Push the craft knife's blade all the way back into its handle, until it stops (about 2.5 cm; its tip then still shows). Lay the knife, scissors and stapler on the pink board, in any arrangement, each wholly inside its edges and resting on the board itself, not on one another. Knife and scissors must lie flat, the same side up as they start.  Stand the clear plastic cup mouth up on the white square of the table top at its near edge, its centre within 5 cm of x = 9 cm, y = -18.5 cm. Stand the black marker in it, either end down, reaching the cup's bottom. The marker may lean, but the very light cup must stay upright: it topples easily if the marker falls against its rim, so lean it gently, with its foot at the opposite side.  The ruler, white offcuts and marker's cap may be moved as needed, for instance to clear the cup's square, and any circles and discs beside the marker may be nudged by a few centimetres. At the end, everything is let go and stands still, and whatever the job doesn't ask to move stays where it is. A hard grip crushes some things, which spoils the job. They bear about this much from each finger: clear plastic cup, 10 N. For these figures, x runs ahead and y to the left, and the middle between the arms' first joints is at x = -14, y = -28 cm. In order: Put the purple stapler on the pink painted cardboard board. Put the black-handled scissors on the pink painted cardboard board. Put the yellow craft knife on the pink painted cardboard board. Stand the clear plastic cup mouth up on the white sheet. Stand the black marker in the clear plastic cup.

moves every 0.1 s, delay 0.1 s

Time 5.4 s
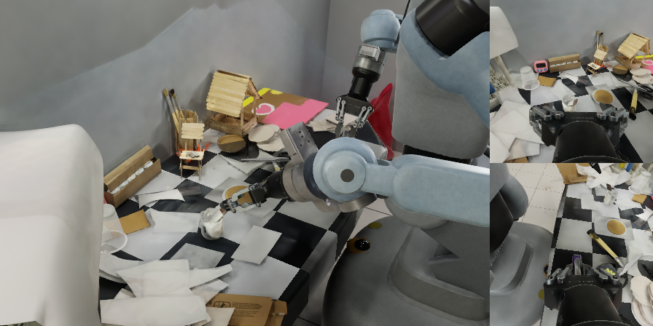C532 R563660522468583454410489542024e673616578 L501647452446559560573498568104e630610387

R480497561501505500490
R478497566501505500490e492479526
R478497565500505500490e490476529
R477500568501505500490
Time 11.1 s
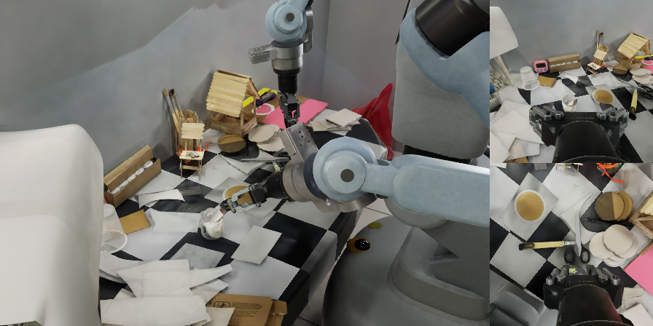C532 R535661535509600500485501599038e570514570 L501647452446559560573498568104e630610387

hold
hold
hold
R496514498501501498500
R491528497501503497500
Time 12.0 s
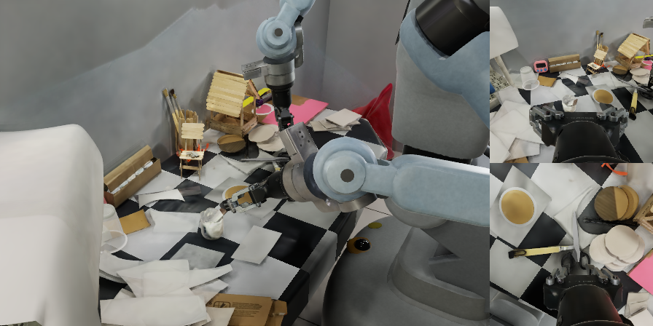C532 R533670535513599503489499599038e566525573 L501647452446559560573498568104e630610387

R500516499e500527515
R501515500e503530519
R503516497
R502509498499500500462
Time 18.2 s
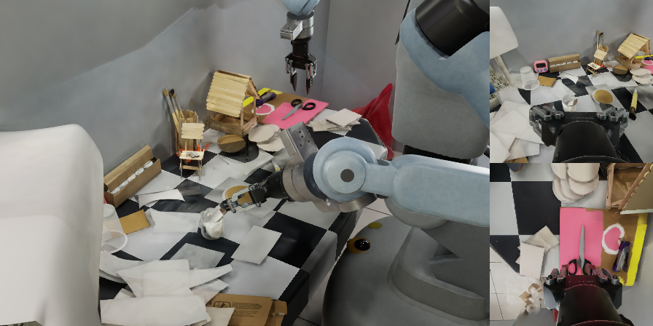C532 R547661604508599514412501548041e589510587 L501647452446559560573498568104e630610387

R488495436495487501500
R487495437496486501500
R487496437496486501500e492502496
R488496437495487500500e493506499
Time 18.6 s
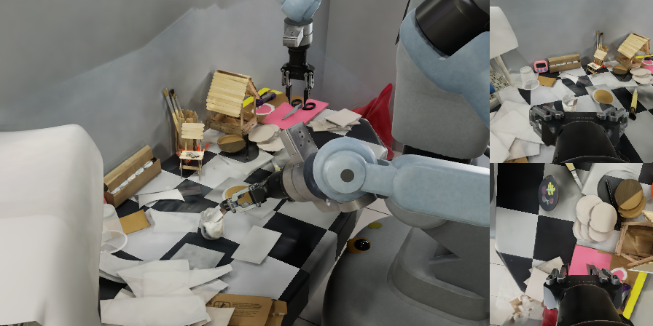C532 R542659578504600508405502530041e586508583 L501647452446559560573498568104e630610387

R489497435494487500500
R487500437496486501500
R487502437496486501500e481514494
R488506437495487500495e480522498
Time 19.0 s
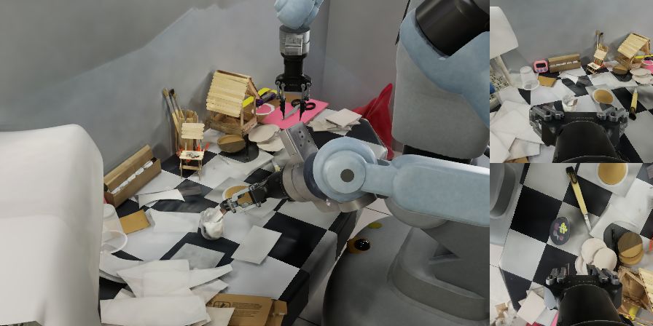C532 R536658553502600503401502510041e580511579 L501647452446559560573498568104e630610387

R488509437494487501495
R486512439495486501500
R486514441496487501500
R487513452497490501500e479534496
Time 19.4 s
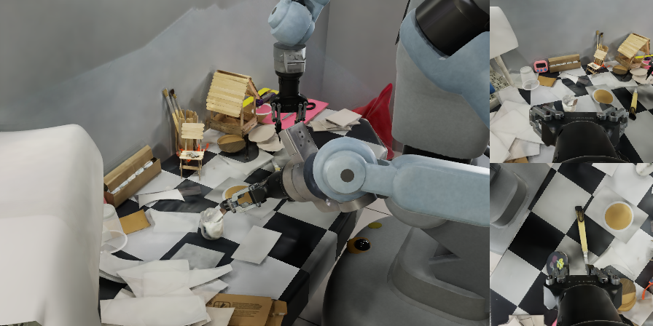C532 R531663527501600496400501491037e571519575 L501647452446559560573498568104e630610387

R489511461497492501500e485536504
R494506478497497500500
R498502492
hold
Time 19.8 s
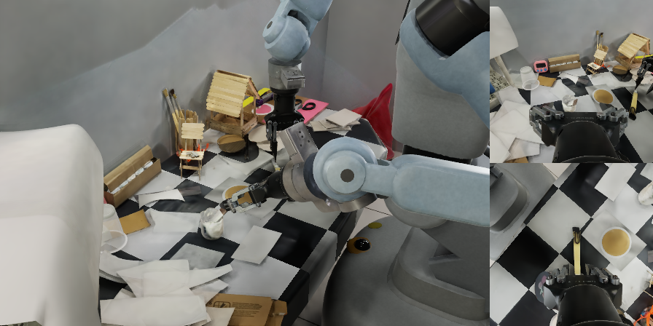C532 R528666515501600493402500481037e565529573 L501647452446559560573498568104e630610387

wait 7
R500511497500498500500
R501523493500497500500
R504525494e493529504
R502520498500499499500e497528509
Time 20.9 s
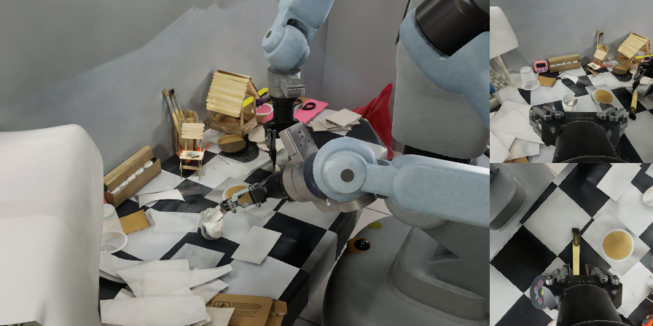C532 R528671513501600493402499479037e563531572 L501647452446559560573498568104e630610387

R501516498
R500515499
R500509500500500500464
R501503501500500500464e502508505
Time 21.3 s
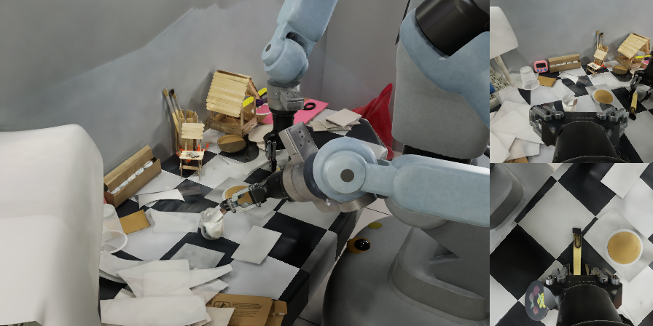C532 R528678512502600493402500478037e561540574 L501647452446559560573498568104e630610387

R499500501500500501477e502506505
R501500500500500500483
R502500500500500500484
R502500500500500500483
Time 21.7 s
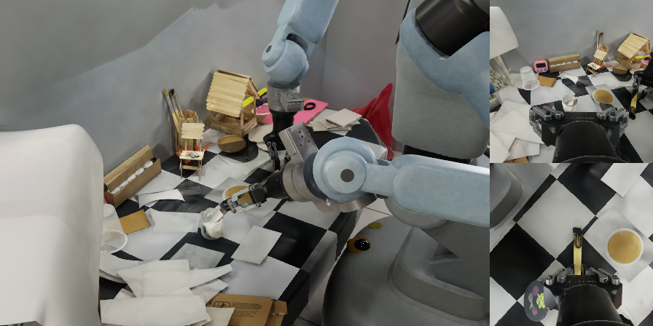C532 R528679512501600493402500478018e562542575 L501647452446559560573498568104e630610387

R502488497
R502477494
R500466492
R501462493e510484508
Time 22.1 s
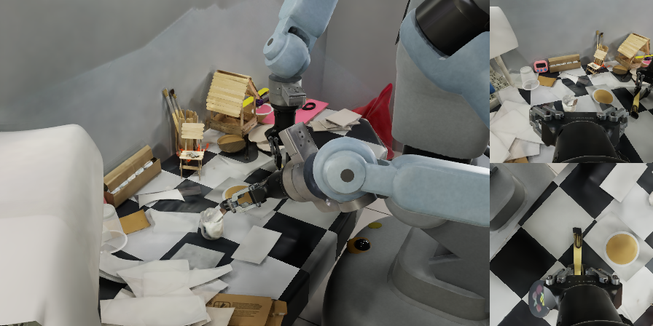C532 R529673511501600493402500478018e563539575 L501647452446559560573498568104e630610387

R499476496e507494508
R499493498
hold
hold
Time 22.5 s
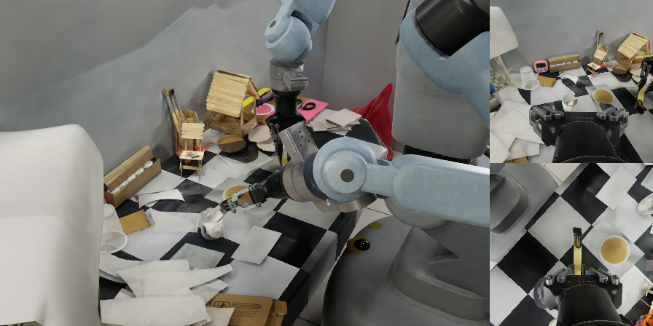C532 R529665509501600493402500478018e566535579 L501647452446559560573498568104e630610387

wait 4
R505490510490504500490 L500500500500500500466
R510480521481509501490 L500500500500500500466
R512476532477513502490 L486502499500497500476e487497485
R516474529475512502490 L472503498500495501493e475503481
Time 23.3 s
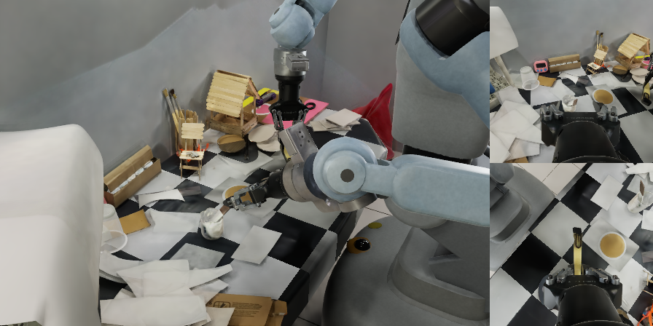C532 R531660515499597475401495487018e580536592 L500647452445559559572498569074e628610387

R515477532474513501490 L468506498500495500500
R515479531474513501490 L465505498501494500500
R515487535475514501490e578532526 L463504498501494501500e469515495
R514492537475514501490e571535517 L463504498500494501500e468512492
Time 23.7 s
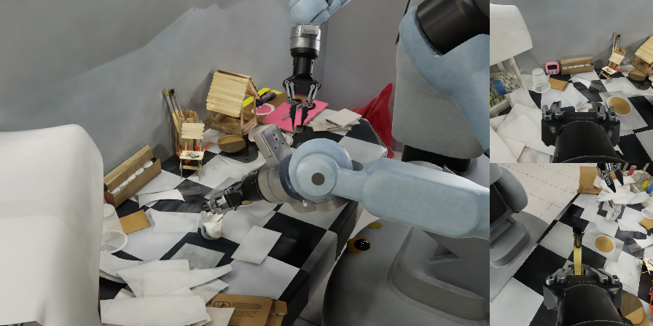C532 R538650527489580441401491507018e612543610 L486649451440558555566498575070e617615383

R513499539474514501490 L465506497500494501500
R512504542475514501490 L464504499501494501500
R512511542478513501490 L463505498500493500500e462496479
R512515540481511501490 L464506497499494500500e462496482
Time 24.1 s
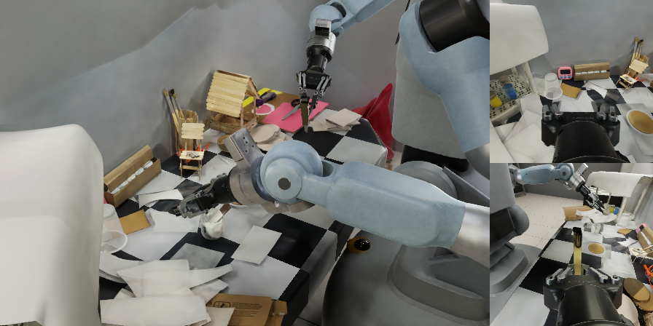C532 R544648542474552418404496527018e634555614 L471650449434557549558499581070e605619380

R509520529490506500490e509524499 L466507498500495500500
R505526521498503499490e503521499 L464505498500494501500
R500516511 L463505498500493501500
R501513508 L464505498500494501500
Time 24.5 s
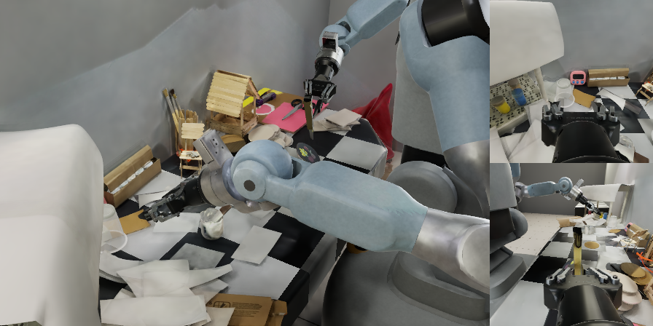C532 R548655552468541414406500535018e638564614 L456652448429557542551500586070e590620377

R500511507 L466505498501494500500e469501499
R501513507 L468504498501494500500e469498497
R502513507e502513498 L481503498
R502513507e504514498 L494502500
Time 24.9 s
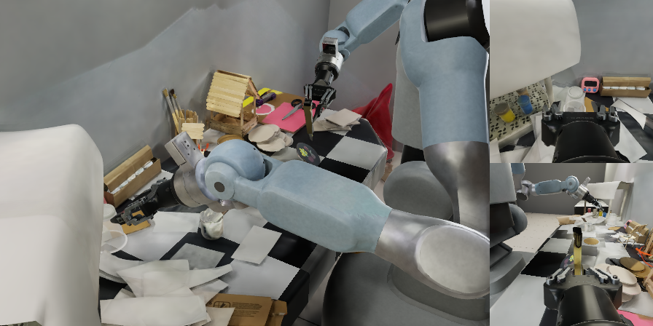C532 R548659554468540414406500535018e637566614 L444654447426556536544500590070e579621377

R501509506 Le495491491
R501504503 Le495491491
R500503502 L501502499
R500503502
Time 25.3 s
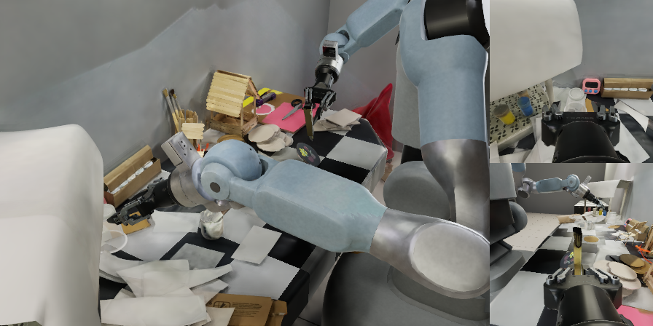C532 R549662555468540414406500535018e638569613 L442654447425556536543500590070e577619375

R500503502
R500502502
R501502501
R501502501
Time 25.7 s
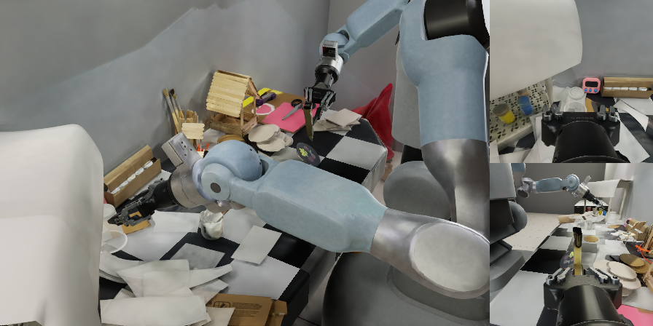C532 R548662555468540414406500535018e638569613 L443654447425556536543500590070e577619375

R501502501
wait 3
R497492503504501498508 L491507505
R493483507508501496500 L481514510
R489485527516503492500 L478514511500500500495e471494498
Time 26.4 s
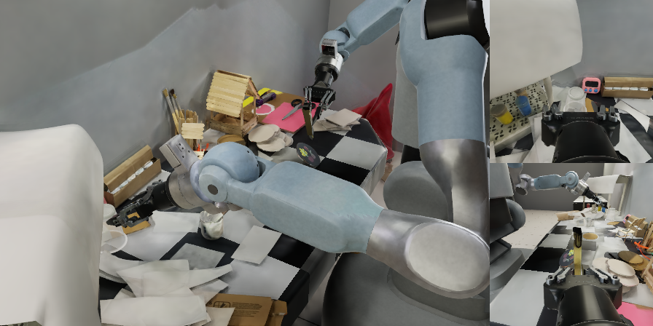C532 R548662557468546417407502536018e639567614 L441657448426556536543499590070e575619375

R483490543523504490500 L480513509500500500495e471488493
R480491552525504490500 L483512507499501500495
R481491551525504490500e495488501 L486511507
R482493550525504489500e489492501 L491504504500500501495
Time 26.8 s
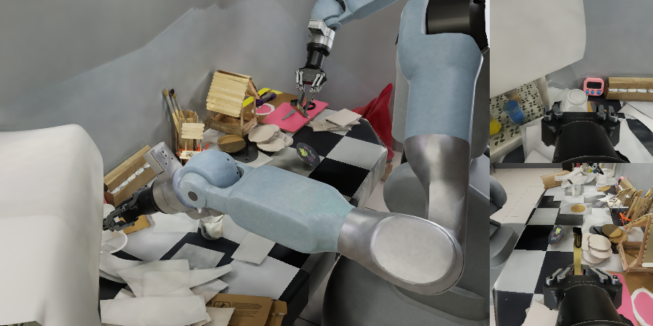C532 R544662578475577441410505544018e640558614 L433662452426556536544499590065e565616374

R480492548524504490500 L496500502500500501495e488486490
R479493549525504490500 L499499501500500500495e487481486
R482495551525504489500 L500501499498500500495
R479507544520503491500 L502502501500500500495
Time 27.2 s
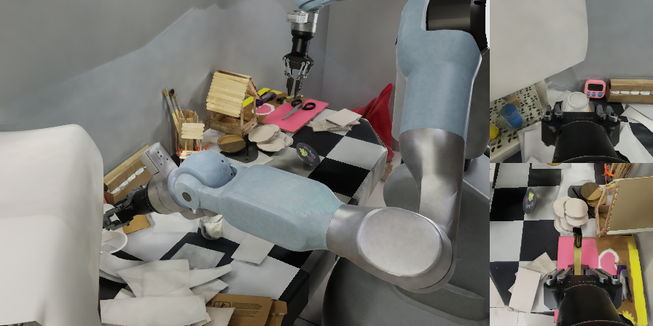C532 R540662599486595472414502551018e633555615 L431662452425556536543500590060e561613372

R476520540515502493500 L501500502500500500495e493489493
R483526525507501496500e469515495 L499498500500500500495e489483489
R488525511e483519497 L500499500499501500495
R494521502 L501502500500500500495
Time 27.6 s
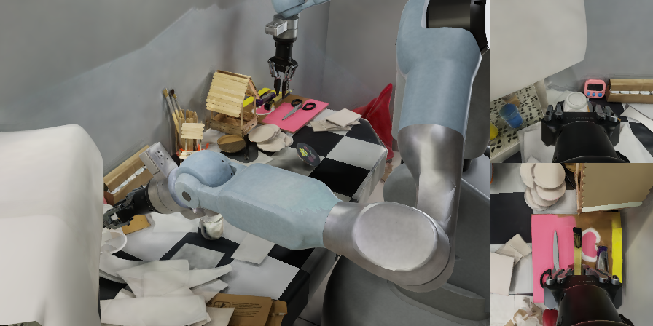C532 R532671616497600495416500554018e616556613 L431662453425556536544500590053e559610370

R494517498 L501502500500500500495
R495507497 L504494499500500499495e493481488
R496501495 L508486497500500499495e494475484
R497501495499500501518 L515479497499500501508
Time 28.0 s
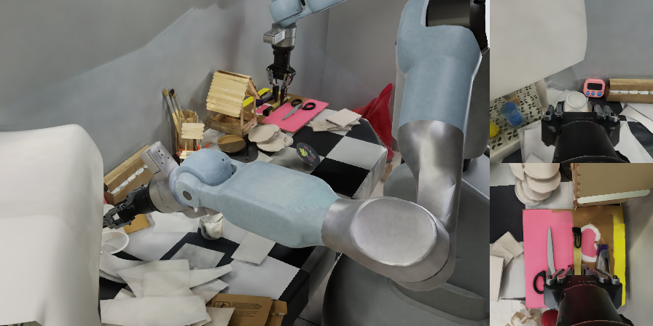C532 R531677617497600495416500554018e613560612 L433661452426556536543499590052e559606368

R497501495499500501518 L522478498
R497499494499499500513 L526479500e512477483
R499499493 L526480500e510475483
R499499495 L515488501
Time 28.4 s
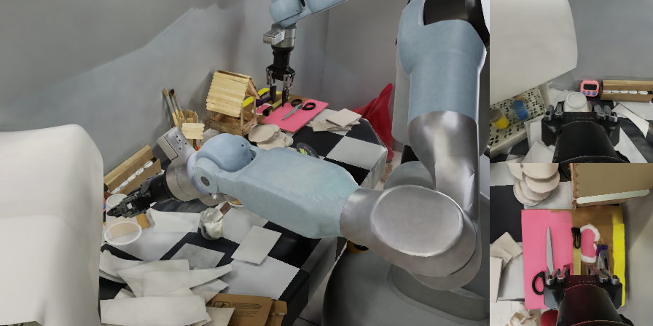C532 R531677617496600496416499555035e613560612 L440654451425556535543500591052e562600363

R499499496 L505495502
R499499498 L499498501
L499498501
L499498501
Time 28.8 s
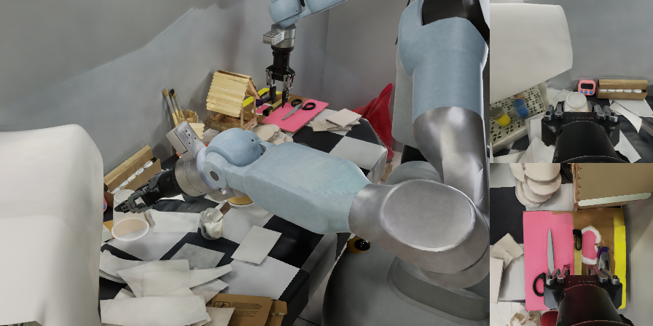C532 R531677616496600495416500554035e613560612 L444652451426556536543500590052e564597361

L499498501
hold
hold
hold
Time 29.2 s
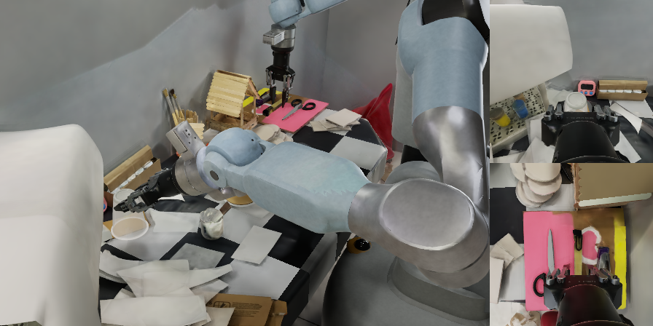C532 R530677616497600495416500554035e613559612 L444651451425556536543500590052e564597361

R499484500 L511493507510499495500
R500468500 L522487514520498490500
R499458490495504503500 L528484516523497488500
R500459477491507504500 L530483516524496487500e526503498
R503469459485510506500 L530482517525496487500e525499497
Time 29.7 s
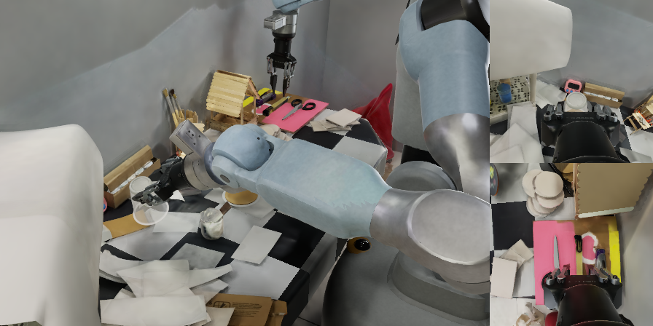C532 R531664612495599489418502557035e618556613 L453646458432555549537468587052e573601361

R503477444480513508500 L531484516525497487500
R505483442478514507510 L531486516525496487500
R502482441478513507510e536519500 L531487516525496486500e529503503
R498481442478514507506e534519499 L533488518525497486500e528499502
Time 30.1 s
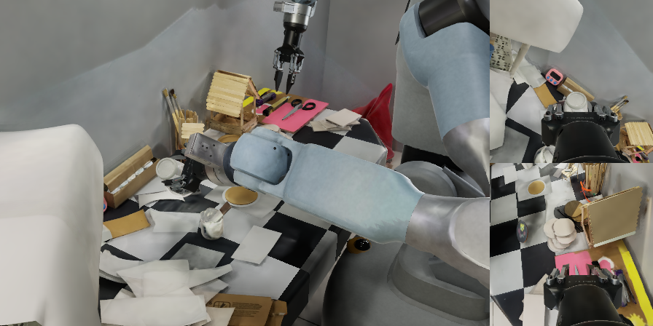C532 R531654590480591463430513570041e632558614 L466639466440546565522431569052e585603363

R497481441478514507500 L532491516524496487500
R496480442479513507510 L533492516525496487500
R496480442479513507510 L534493517525497486500e532501507
R496480442478514507517 L535495517525497486500e530497507
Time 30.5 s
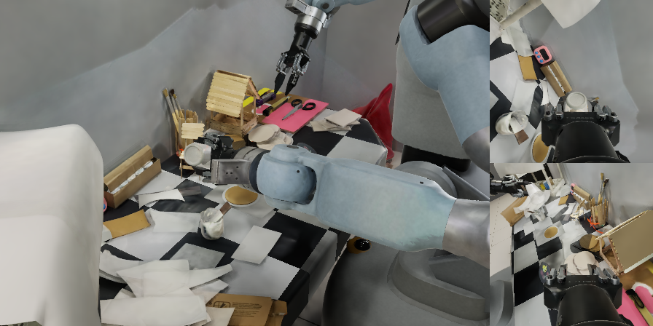C532 R528645566460572443444530577050e644564613 L480634473443530577503408538052e598605366

R497481441478514506512 L535497517525496486500
R497481441479513506516 L536499517525496485500
R497480440479513507511 L536498517525497486500
R497480441478513507516 L536499517525497486500e525497510
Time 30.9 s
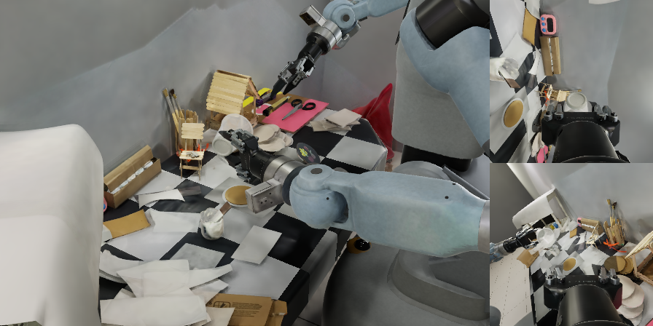C532 R524635542439545435456550575069e652569612 L494632480443511582483402501052e611605371

R498480440477513506512e503527494 L536502516525496485500e522495509
R498481439478513506517e497536493 L534505515523497486500
R498479439477513507511 L532504514521498487500
R499483449481510505507 L517504507511498493500
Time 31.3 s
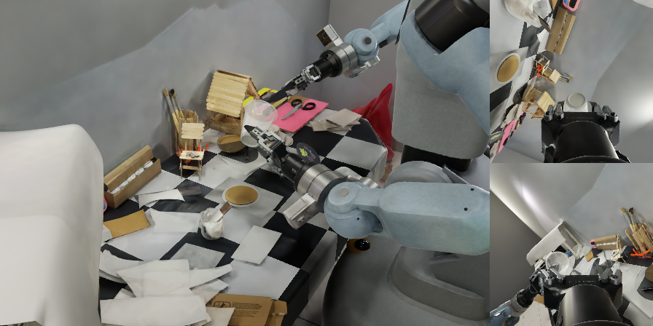C532 R521625519422516440464568565088e652579609 L508631487440493580465413466052e620605375

R500489459485507503500 L505504502503499498500e491495490
R500494479493504502500 Le486495486
R502501492e502509496 L502502501
R500502502
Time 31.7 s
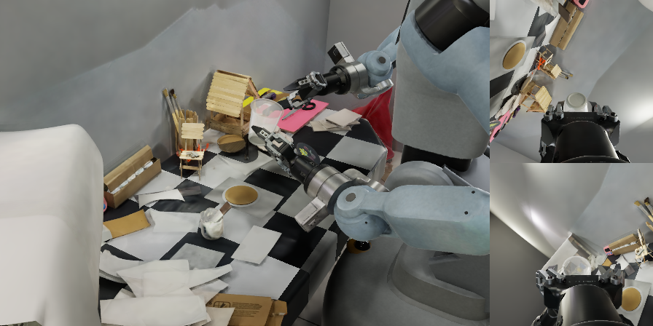C532 R520621506416503445466576555092e646591606 L511631488439490579463416460052e620604374

R500502501
hold
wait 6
R493503491
R485505480
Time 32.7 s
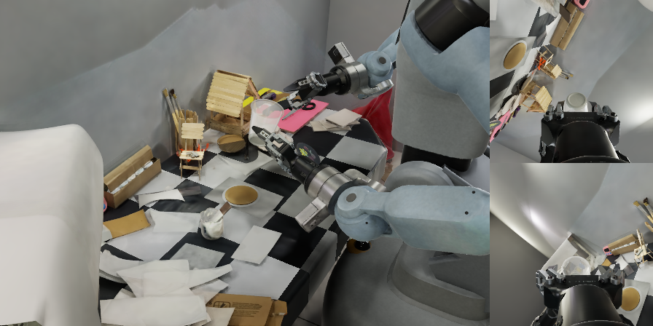C532 R520621505416503446467576556092e646593606 L511631488439490578462416460052e620604374

R485504478499499500495
R487504484499500500495
R492503493500500500495
R498500497500500500495
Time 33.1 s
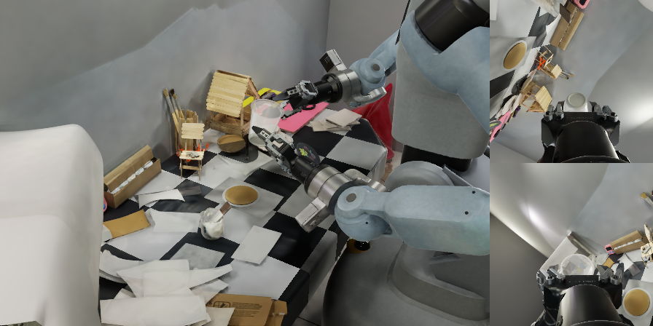C532 R514623498416503445467576555088e639599603 L511631488439490578462416460052e620604374

R500500501500500500495e503502498
R501499500500500500495
R500499500500500500495
R500499499500500500495
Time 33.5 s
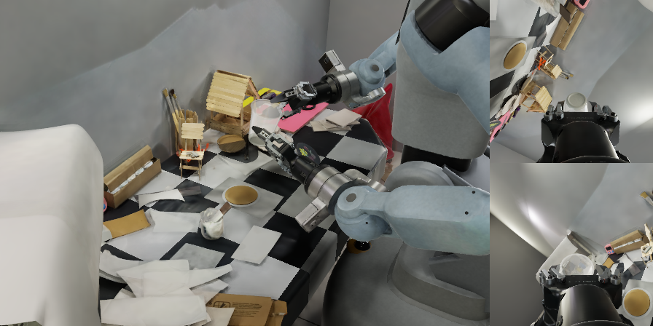C532 R514624498416503445467576555083e639600603 L511631488439490578462416460052e620604374

R500498499500500500495
R501499499499500500495
R500499500500500500495
R500500500500500500495
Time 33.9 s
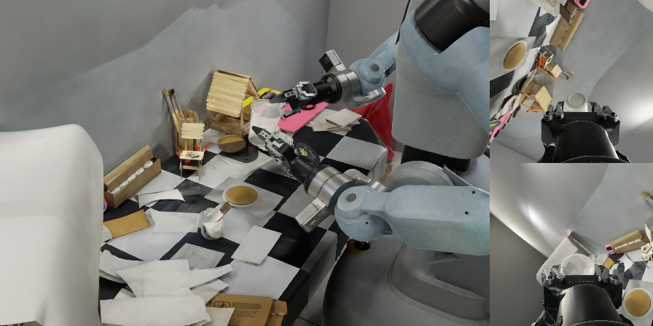C532 R514623498416503446467576555077e639600603 L511631488439490578462416460052e620604374

R500500500500500500495
R500500500500500500495
R500500500500500500508
hold
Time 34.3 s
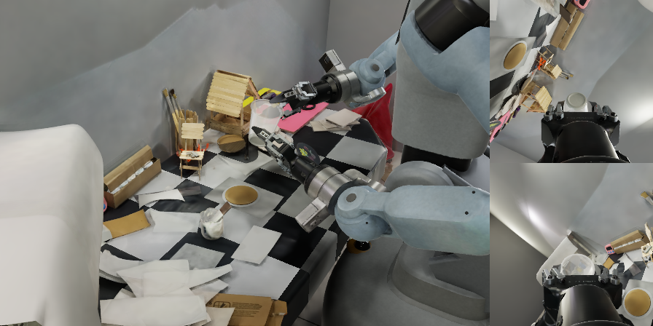C532 R514623498416503446467576555076e639600603 L511631488439490578462416460052e620604374

hold
hold
L500500500500500500516
L500500500500500500516
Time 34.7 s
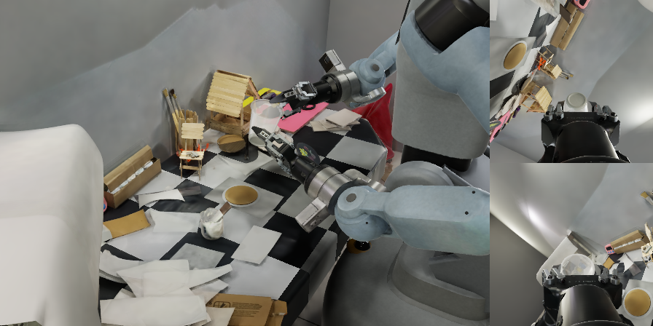C532 R514623498416503446467576555076e639600603 L511631488439490578462416460054e620604374

L500500500500500500512
hold
hold
hold
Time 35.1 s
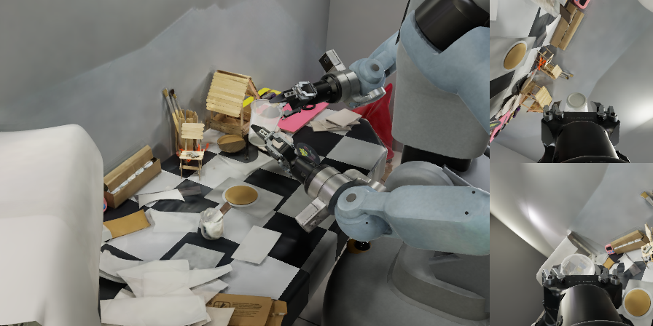C532 R514623498416503446467576555076e639600603 L511631488439490578462416460067e620603374

hold
L502506484
L505513468
R507507497508494502500 L504518464494504508500e480477474
R514514494516487503500 L503517468489507516500e467481471
R515518498520485503500 L501513478487510521500
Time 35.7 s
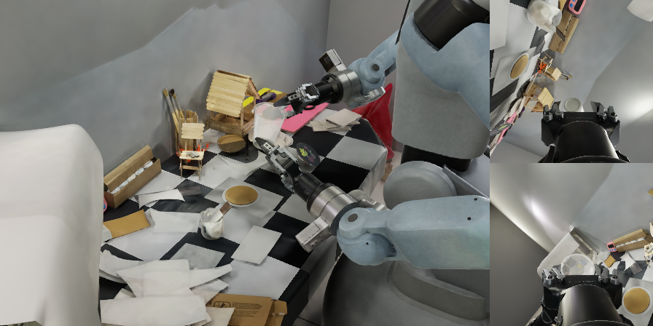C532 R517625496420506440461571559076e639598604 L513635478443488581469412465067e616597368

R516518498521485504500 L501510485486510523500
R516518497522484504500 L497506488487510525500e462491482
R517518497522484504500 L497505488487510524500e455485479
R516517498521484505500e494490505 L499506490486511524500
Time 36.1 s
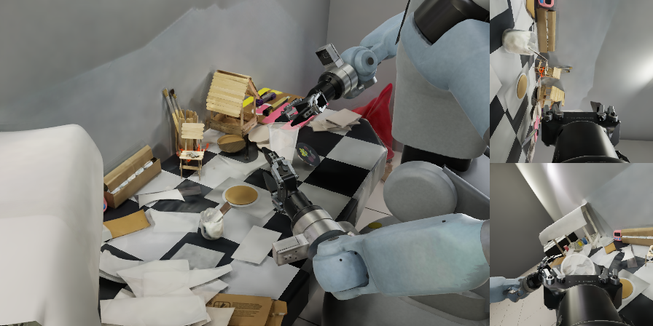C532 R525633494436524427443549566076e637590608 L514638472461488591499401487067e603594361

R517518496521484504500e492492503 L499505489487510524500
R516516495521484504500 L499506489487510525500
R517513493521483504500 L501506491487510525500e477486491
R518515493521484504500 L505507493487510525500e482486492
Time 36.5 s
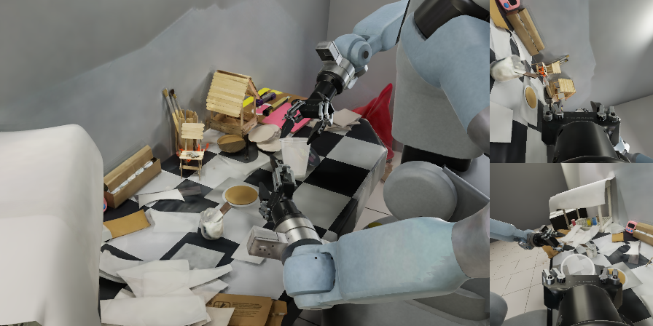C532 R532641492450542424427527563076e634587609 L515641468478495597529404502067e593590356

R518515493521483505500 L511509494486511524500
R519519491518485504500 L516510496487511524500
R518522491515488503500 L520510499487511525500
R515524492508493501500 L524512501487511524500
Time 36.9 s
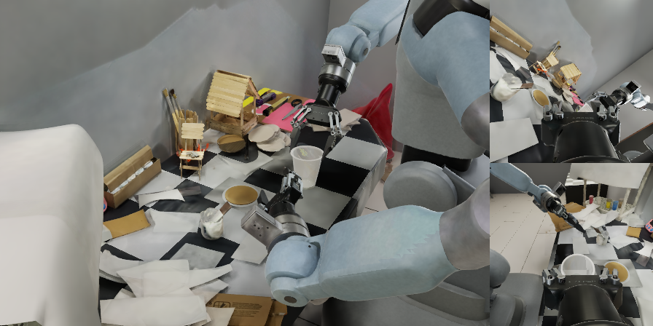C532 R540651490466564431412503547076e624583610 L521646466494513599567427514067e588583353

R508521494 L526512502488511524500
R504521499 L527511503488511524500e513490499
R501519500 L527512503488511524500e517490499
R499511501 L526510504488511524500
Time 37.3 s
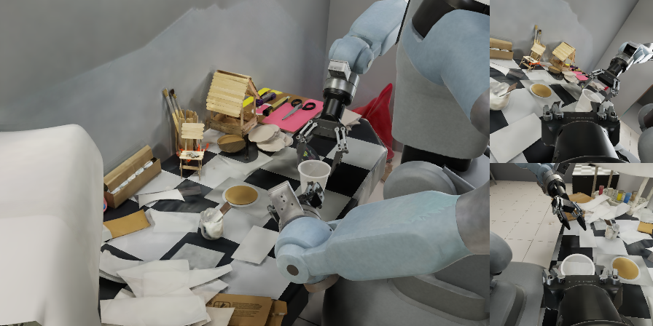C532 R544659488468567433410500543076e621585609 L531653466502533594590459512067e591577352

R500504501 L527510504488511524500
R499502501500501500521e495493502 L526508504489510522500
R499502501500501500521e494492502 L524508504490509519500
R500501501500500500514 L514502504496506510500
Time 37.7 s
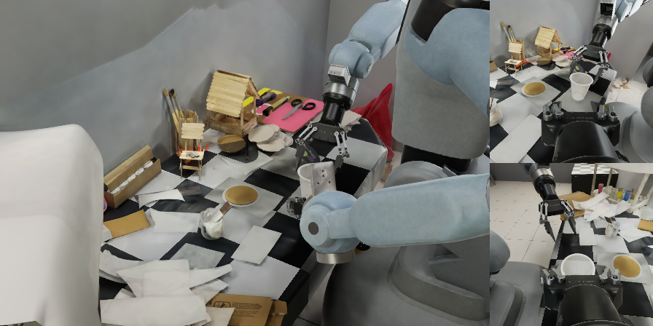C532 R544661488468566433410500544087e620585609 L541660466502551586600494502067e598572352

L505497504
L501499501
hold
hold
